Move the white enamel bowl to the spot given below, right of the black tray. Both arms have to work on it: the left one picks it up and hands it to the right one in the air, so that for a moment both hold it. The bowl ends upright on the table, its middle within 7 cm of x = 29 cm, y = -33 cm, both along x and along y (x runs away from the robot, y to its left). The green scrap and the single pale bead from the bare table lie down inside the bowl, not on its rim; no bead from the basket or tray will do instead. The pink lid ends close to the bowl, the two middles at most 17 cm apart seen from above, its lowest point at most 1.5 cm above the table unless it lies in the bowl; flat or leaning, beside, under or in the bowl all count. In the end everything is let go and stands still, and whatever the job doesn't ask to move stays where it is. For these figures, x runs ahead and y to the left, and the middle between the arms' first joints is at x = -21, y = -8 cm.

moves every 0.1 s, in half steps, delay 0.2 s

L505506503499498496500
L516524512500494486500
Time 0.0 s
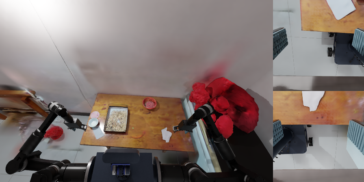C550 R593740335498600503600502493085 L377754343499600501600501498086

L532544523500490476500
L540560534499482466500
L536570547500474460500
L523576557502464459500
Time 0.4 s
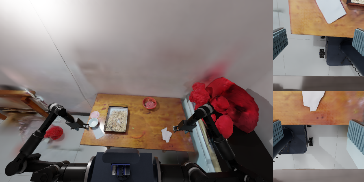C550 R593740335498600503600502494085 L384763348516599502599484505086

L500578565504458463500
L472578567507454469500
L441578564506450475500
L419574555505452483500
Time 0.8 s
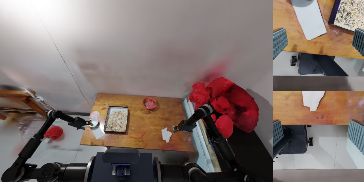C550 R593740335498600503600502494085 L385779362540590514585457530086

L411566542507456491500
L421550526505466495500
L447530510502480500500
L476512502500492500500
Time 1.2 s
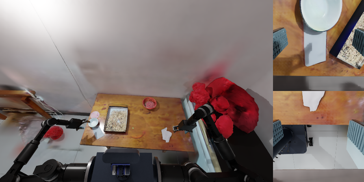C550 R593740335498600503600502494085 L369792372541586531568448552086

L494502499
hold
hold
L496500499
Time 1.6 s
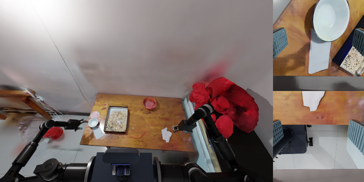C550 R593740335498600503600502494085 L367793373540585533566448554086

L496500499
hold
L504532516
L518600540
L526618538
L519566515
L505516503
hold
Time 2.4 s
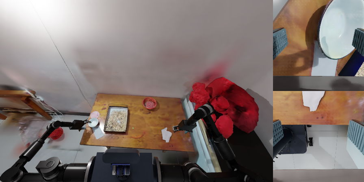C550 R593740335498600503600502494085 L370810379540586533566448554086

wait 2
L500500498500500500460
L500500498500500500460
L500500500500500500460
L500500500500500500460
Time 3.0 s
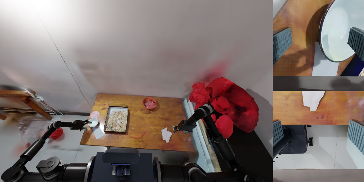C550 R593740335498600503600502494085 L370811379540586533566448554057

L500500500500500500464
L500500500500500500478
hold
hold
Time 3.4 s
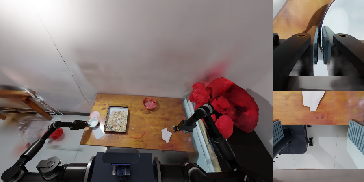C550 R593740335498600503600502494085 L370811379540585533566448554002

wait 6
L500476500
L500452500
L504432501
L508422501
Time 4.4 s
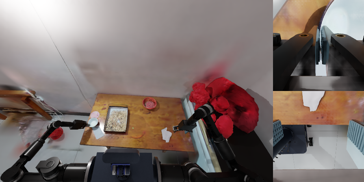C550 R593740335498600503600502494085 L370806379540585532566448554002

L520434501502502500499
L531452501500504500499
L520476501
L506492501
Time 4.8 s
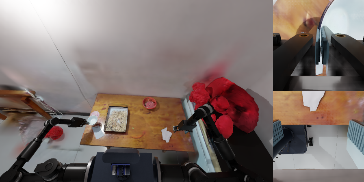C550 R593740335498600503600502494085 L374793379541586532567448554002

L500500500
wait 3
L509500505
L532502511500504500499
L564502521500508500499
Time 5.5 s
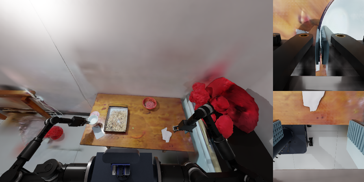C550 R593740335498600503600502494085 L375792379541586532567448553002

L595502528498510498499
L624502530498514498499
L646500528498516500499
L665494523498518500499
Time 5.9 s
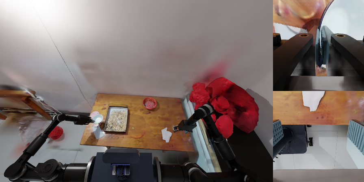C550 R593740335498600503600502494085 L393793384543586528570449550002

L680490515500520500499
L687488504502520500499
L685486492502518500499
L679484481502518502499
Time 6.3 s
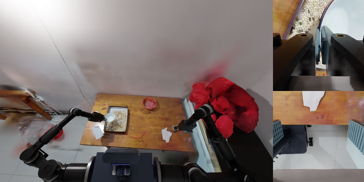C550 R593740335498600503600502494085 L429791387546586521576449541002

L666482473504516501499
L647482467504514499499
L620484465502512500499
L589488470502510500499
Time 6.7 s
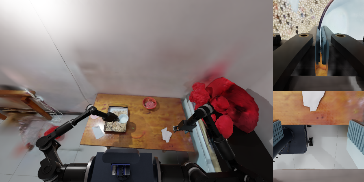C550 R593740335498600503600502494085 L463788382548586518579449532002

L552494482502506500499
L519498493
L504500499
hold
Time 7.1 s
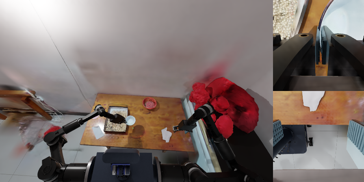C550 R593740335498600503600502494085 L475786378549586516581448528002

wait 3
R495502507
R478510530502502502500
R454522558507506505500
R429536580509508509500
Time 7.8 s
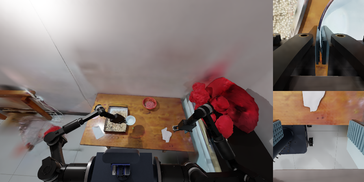C550 R591740337497600504600503492085 L476786378549586517581448528002

R403548594510508513500
R378558600509510517500
R355566599507510521500
R336572590506510525500
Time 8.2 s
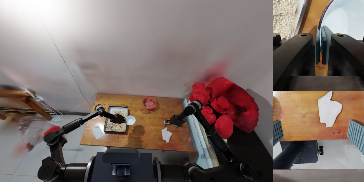C550 R572749357488599512598513485085 L476786378549586517581448528002

R321576574505510530500
R316572554503510532500
R321564535499510531500
R335556519496508529500
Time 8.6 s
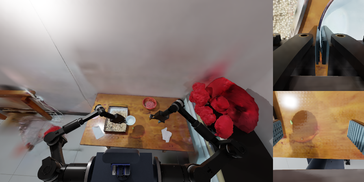C550 R536764374469593518591535477085 L476786378549586517581448528002

R359544507496506527500
R395530500497506521500
R437518498498504510500
R475508498
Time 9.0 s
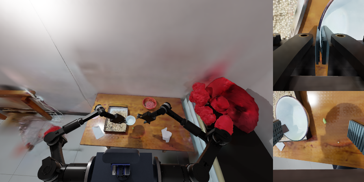C550 R509772377454587518582549471085 L476786378549586517581448528002

R496502499
R500500500
hold
hold
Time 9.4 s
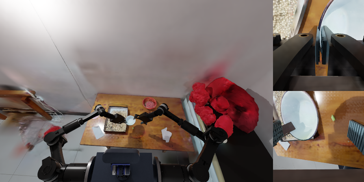C550 R504774376452586518580551470085 L476786378549586517581448528002

R489524506
R466572515
R457582513
R474544502
R494510499
hold
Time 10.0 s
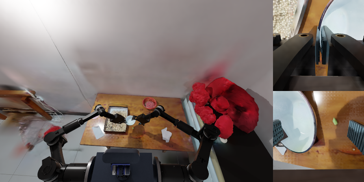C550 R497786378452586518581551470085 L476786378549586517581448528002

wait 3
R500500500500500500460
R500500500500500500460
R500500500500500500460
R500500500500500500460
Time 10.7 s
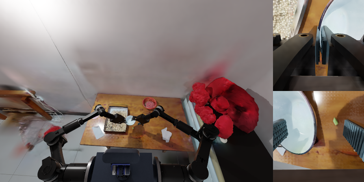C550 R498786378452586518580551470057 L476786378549586517581448528002

R500500500500500500463
R500500500500500500477
R500500500500500500495
hold
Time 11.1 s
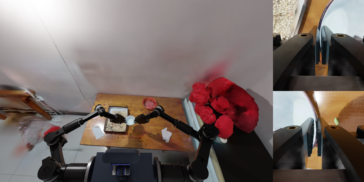C550 R497786378452586518581551471004 L476786378549585517581448527002

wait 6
L500500500500500500529
L500500500500500500529
L500500500502502500524
L500500500500502500506
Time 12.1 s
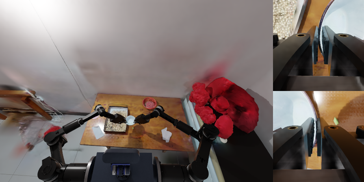C550 R497786378452586518580551469004 L476786378549585517580448529024

hold
hold
hold
L485472494
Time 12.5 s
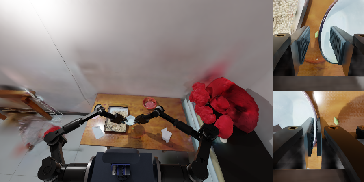C550 R497786378452586518580551470004 L475786379549585517580448529029

L470446488
L448430494
L435424498
L423428510
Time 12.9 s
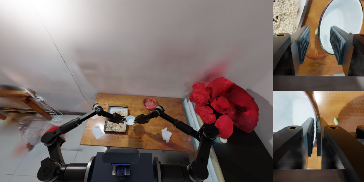C550 R497786378452586518580551470004 L470777376549585516581448528029

L417434515
L414436517
L416438517
L425446515
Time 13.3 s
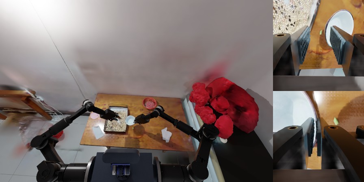C550 R497786378452586518580551470004 L455764378549586516581448528029

L437452514
L467474507
L490492503
hold
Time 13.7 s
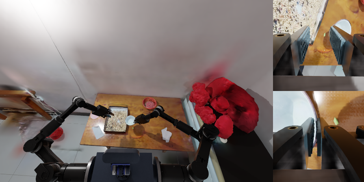C550 R497786378452586518580551470004 L440753382549585517581448529029

hold
R509504503
R532512511
R566520520498500500496
R597530526496500501496
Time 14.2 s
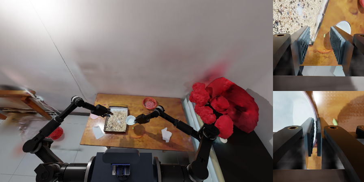C550 R500787379452586518581551471004 L440753382549585517581448528029

R622538528
R637542526496502501496
R649542520
R654540513
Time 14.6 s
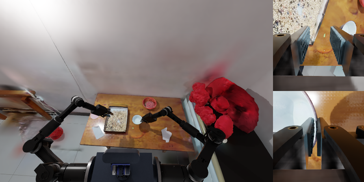C550 R520793384452586516581551471004 L440753382549585517581448528029

R651536505
R640530501500504500496
R619524496502504502496
R592516494
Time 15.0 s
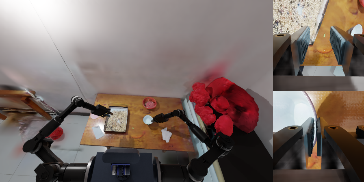C550 R554801387452586517581551471004 L440753382549585517581448528029

R556510495
R520504499
hold
hold
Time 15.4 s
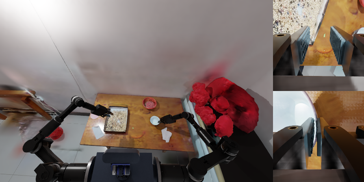C550 R568804387452586518580552470004 L440753382549585517581448528029

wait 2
R500510500
R500532500
R500538498
R500522498
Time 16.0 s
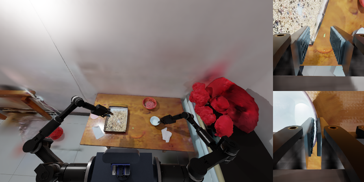C550 R567806386451586518580552470004 L440753382549585517581448528029

R500504500
hold
hold
hold
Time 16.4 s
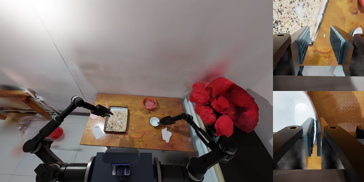C550 R567809386451586517580552470004 L440753382549585517581448528029

R500500500502500500522
R500500500502500500522
R500500500500500498520
R500500500500500500505
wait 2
